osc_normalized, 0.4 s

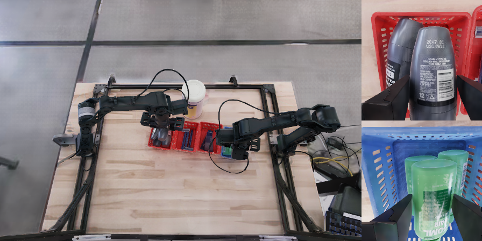R 19 -237 61, 9 -2 -100, 17 98 0, 37. L 86 92 106, 0 0 -100, -16 -99 0, 44. Camera -302 3 1050, 41 1 -91, 0 -100 -1

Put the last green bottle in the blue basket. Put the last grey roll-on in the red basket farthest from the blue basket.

[-0.001, -0.001, -0.047, 0.006, 0.001, -0.008, -0.31, 0.001, -0.002, -0.036, 0.000, 0.009, 0.014, -0.48]
